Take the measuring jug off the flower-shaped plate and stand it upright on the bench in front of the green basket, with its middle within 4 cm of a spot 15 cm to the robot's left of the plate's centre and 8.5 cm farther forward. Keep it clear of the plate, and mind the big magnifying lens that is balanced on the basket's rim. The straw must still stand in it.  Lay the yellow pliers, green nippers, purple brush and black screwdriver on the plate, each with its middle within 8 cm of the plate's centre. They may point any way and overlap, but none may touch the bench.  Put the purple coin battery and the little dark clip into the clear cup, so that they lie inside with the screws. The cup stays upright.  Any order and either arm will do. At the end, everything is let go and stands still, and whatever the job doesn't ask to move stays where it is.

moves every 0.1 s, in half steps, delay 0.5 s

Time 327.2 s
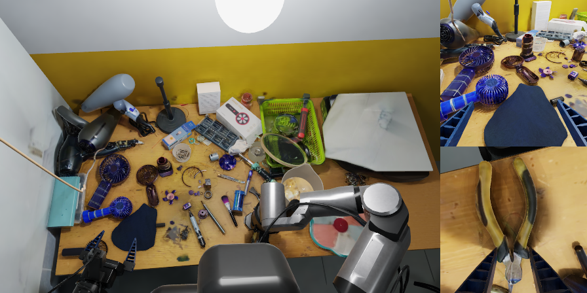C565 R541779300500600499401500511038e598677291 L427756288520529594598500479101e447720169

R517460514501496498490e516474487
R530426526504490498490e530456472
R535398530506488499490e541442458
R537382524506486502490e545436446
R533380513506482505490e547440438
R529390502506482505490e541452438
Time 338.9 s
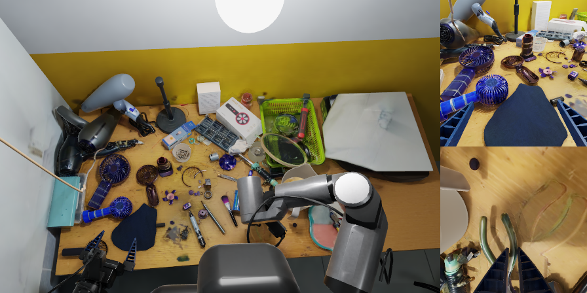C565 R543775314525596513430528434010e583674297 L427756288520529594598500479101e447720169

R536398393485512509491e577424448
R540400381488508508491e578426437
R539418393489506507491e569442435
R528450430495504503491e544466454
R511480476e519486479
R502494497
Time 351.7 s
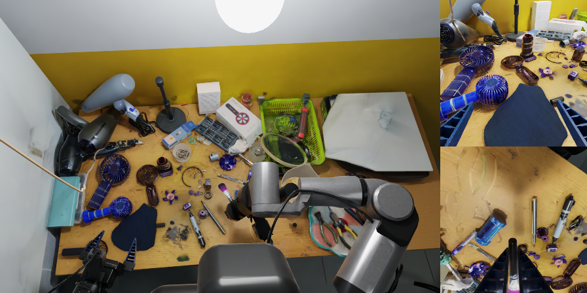C565 R521748310484598509417492445010e597672291 L427756288520529594598500479101e447720169

R630480516e560478418
R630476506503506500492e555478411
R628474499506506502492e546478406
R620472493506506502492e538478407
R614472488507506501492e527478411
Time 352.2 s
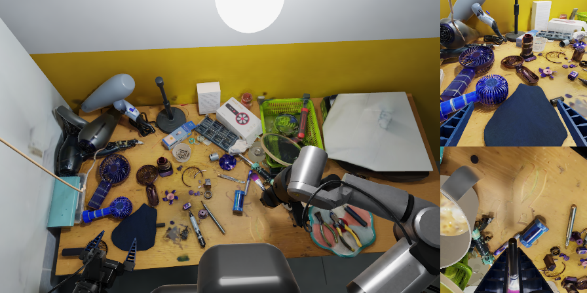C565 R548744318486599509417493445010e613667276 L427756288520529594598500479101e447720169

R606472482507504501492e519480418
R595472481507506501491e513482426
R578474483506506499491e507486437
R562478483506504499492e503488448
R548484484e501490460
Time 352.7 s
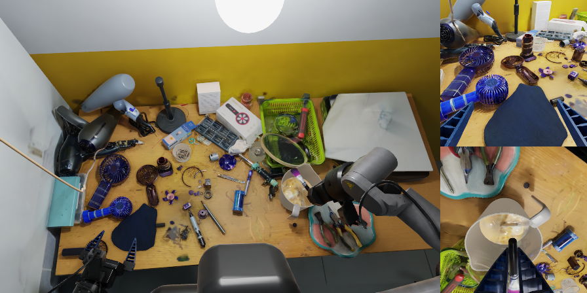C565 R579737319485598513416495445010e625661254 L427756288520529594598500479101e447720169

R530492491503502500492e499494476
R512498497e500498490
R504500498
hold
hold
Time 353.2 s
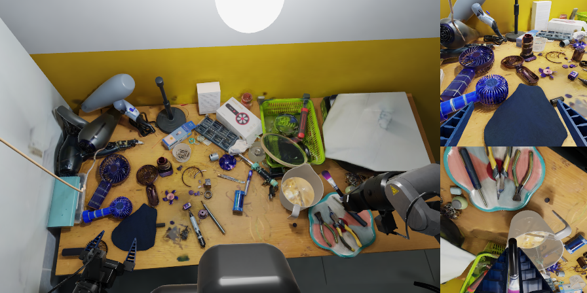C565 R599730314485597519416497447009e628657238 L427756288520529594598500479101e447720169

hold
hold
hold
hold
R504514501e500500503
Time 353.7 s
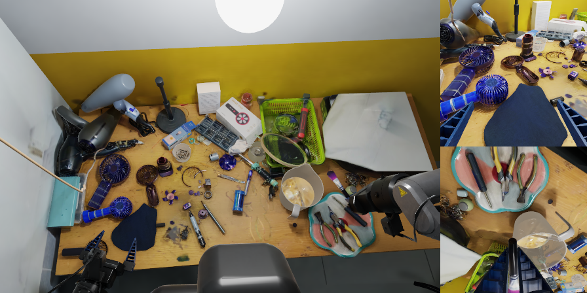C565 R601729313485597520415498447009e628657235 L427756288520529594598500479101e447720169

R518548499496498502492e501504506
R540592488493496502492e501508511
R564628474492496501492e503510512
R584648452490496497492e503512512
R600650429489498491492e504514511
R601634414489498488492e504512508
R588606414490496487492e503510505
R557566438492498491492e502508504
R524528470e502504501
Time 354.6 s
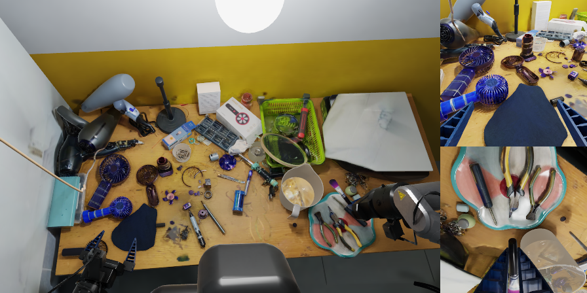C565 R611749312484597518418497443009e628658237 L427756288520529594598500479101e447720169

R505506494
hold
hold
hold
hold
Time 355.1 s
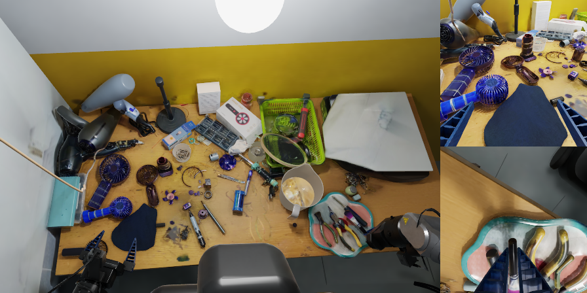C565 R631774295492599511420500441009e629661238 L427756288520529594598500479101e447720169

R499516502
R499530502
R500522497
R502512494
R501510498
R501508498500500500514
R501504498500500500511
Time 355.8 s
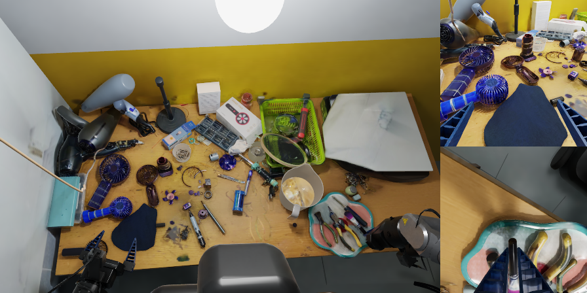C565 R631776295492599511420500440009e629661239 L427756288520529594598500479101e447720169

R502502497500500500508
R502502497
R502502497
hold
R502476497
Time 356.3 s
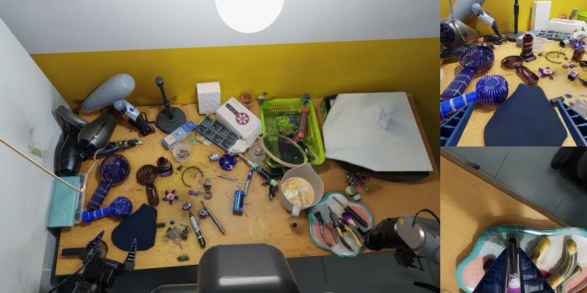C565 R631779295492599511420500440015e629663240 L427756288520529594598500479101e447720169

R502452497
R501464506
R499488507
hold
hold
R502478501e497492490
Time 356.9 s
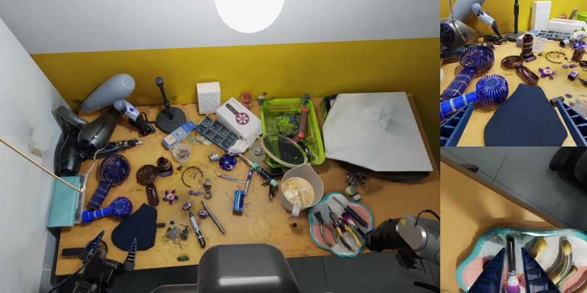C565 R631776294492599510420499440020e629662239 L427756288520529594598500479101e447720169

R508430499e493476467
R514392496e489466446
R512406497e490472454
R504456501e495488478
R499490502
hold
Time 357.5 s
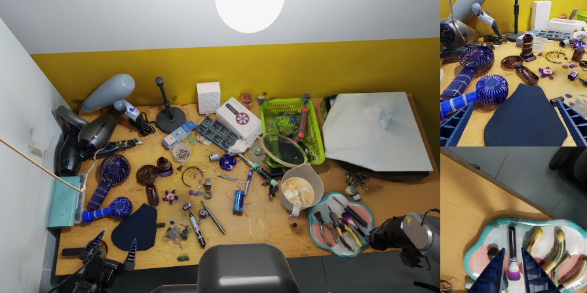C565 R631770294492599510420499440020e629659236 L427756288520529594598500479101e447720169

hold
hold
L508500506501504498500e492504504
L531500522502516497500e469512514
L563498543504530495500e439522528
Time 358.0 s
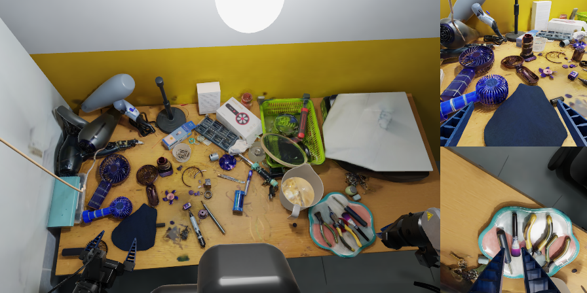C565 R633756294492599511420500440020e627655229 L427756288520529594598500479101e446720169

L591496556504544495500e413530548
L609496559502556497500e393532571
L616496554502562501500e380526594
L609500543500566510500e375512613
L592506532495566519500e378494628
L563512524495560529500e389474637
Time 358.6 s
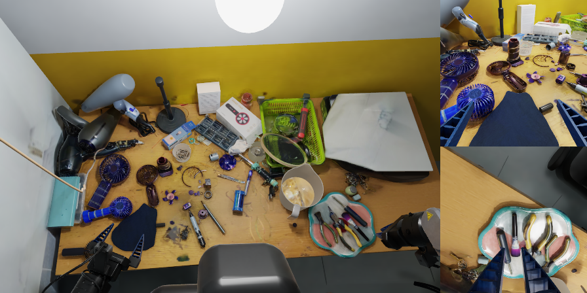C565 R633756294492599511420500440020e627655229 L436756294535527590593498464101e438722174

L531514522494554536500e403452635
L499514524492544542500e419434627
L470508532495534545500e437422611
L451500533498524542500e455420589
L445494531499514537500e468426566
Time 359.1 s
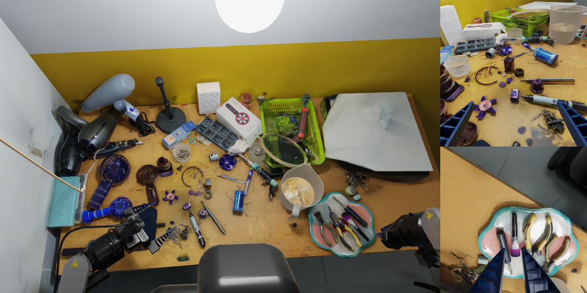C565 R633756294492599511420500440020e627655229 L462757304575534557560502420101e408725200

L452490525499508530500e481440546
L469492516501504518500e490464525
L488496508499502507500e497486510
hold
hold
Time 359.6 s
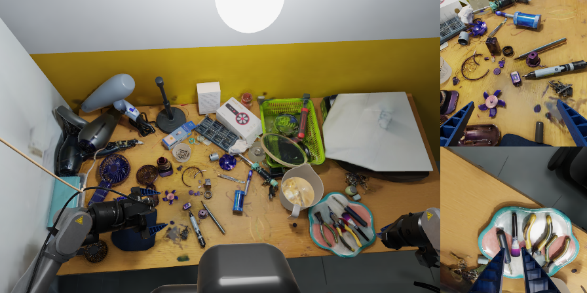C565 R633756294492599511420500440020e627655229 L458759311571564530529512405101e390709228

hold
hold
L502502501e500502500
L509504505500502500500e504506508
L519508508498506499500e507512521
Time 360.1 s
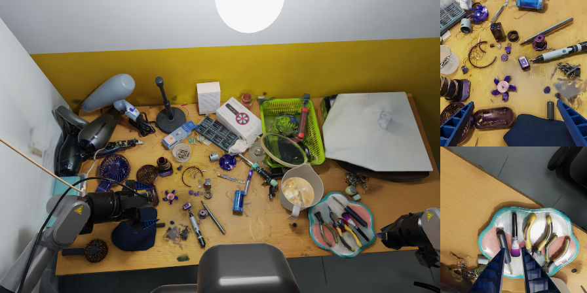C565 R633756294492599511420500440020e627655229 L453758314564572527524515404101e388701234

L531512512497508498500e511518534
L542516515495510496500e515520545
L552518515494514498500e521520557
L560518517494518501500e525516568
L566518517495522503500e532510579
L567520515494524508500e538504584
